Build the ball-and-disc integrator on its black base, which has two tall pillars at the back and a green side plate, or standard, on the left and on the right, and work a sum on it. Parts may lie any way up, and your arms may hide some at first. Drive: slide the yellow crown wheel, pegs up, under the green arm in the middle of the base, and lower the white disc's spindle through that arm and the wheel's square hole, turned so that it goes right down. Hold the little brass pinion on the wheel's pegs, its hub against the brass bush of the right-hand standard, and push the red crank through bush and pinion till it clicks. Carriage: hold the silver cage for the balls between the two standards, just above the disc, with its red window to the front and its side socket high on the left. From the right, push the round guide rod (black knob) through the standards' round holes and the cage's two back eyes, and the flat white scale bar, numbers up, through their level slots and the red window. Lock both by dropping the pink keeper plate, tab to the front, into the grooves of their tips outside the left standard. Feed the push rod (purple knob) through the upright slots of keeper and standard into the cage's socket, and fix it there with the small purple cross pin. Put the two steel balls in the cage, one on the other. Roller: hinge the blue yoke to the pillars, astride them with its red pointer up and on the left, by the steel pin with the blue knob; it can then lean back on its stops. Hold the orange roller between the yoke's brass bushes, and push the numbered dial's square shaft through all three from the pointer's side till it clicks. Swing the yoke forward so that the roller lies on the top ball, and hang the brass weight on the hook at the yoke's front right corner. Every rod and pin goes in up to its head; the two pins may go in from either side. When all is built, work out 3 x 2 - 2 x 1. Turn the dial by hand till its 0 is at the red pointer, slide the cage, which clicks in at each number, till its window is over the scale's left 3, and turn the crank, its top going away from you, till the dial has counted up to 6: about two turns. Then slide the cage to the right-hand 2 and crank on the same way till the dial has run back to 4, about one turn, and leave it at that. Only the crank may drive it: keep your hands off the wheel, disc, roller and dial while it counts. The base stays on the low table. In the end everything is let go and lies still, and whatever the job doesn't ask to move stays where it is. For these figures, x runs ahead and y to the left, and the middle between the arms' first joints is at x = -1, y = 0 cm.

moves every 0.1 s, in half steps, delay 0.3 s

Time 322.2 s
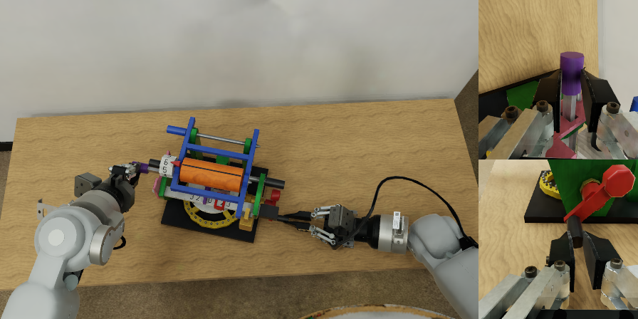C566 R527742327406527521522499598014e621677235 L450720348514570570513429569020e414682211

hold
L494500502
L492502502
L492502502
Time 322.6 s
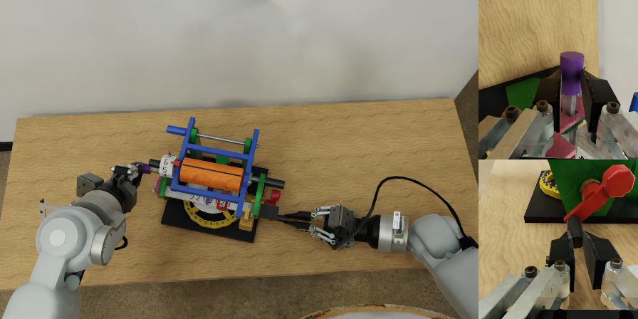C566 R527742327406527521522499598014e621677235 L451719347515570570513429569020e414682211

L494502502
L494502502
L494502502
L494500502
L494500502
L494500502
L494500502
L498500502500500500518
L502500500500500500518
L497478480500500500515
L492460458
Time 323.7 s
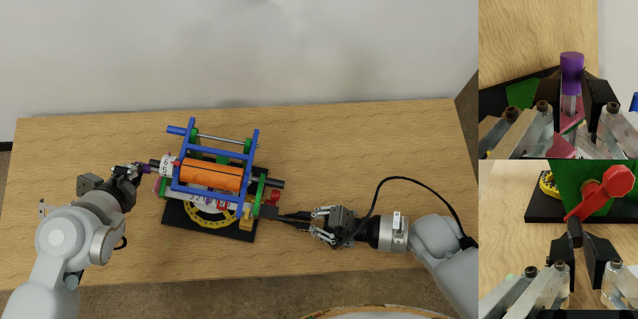C566 R527742327406527521522499598014e621677235 L451719348516570570514429569020e414682210

L490440461
L493430472
L497444484
L498464490
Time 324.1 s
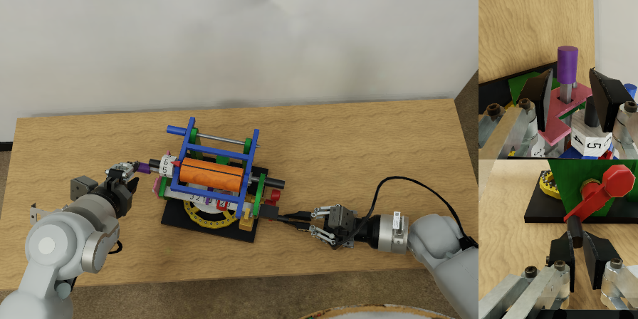C566 R527742327406527521522499598014e621677235 L450714343516570570513428569036e412680208

L498486494
L498494498
hold
L500502496
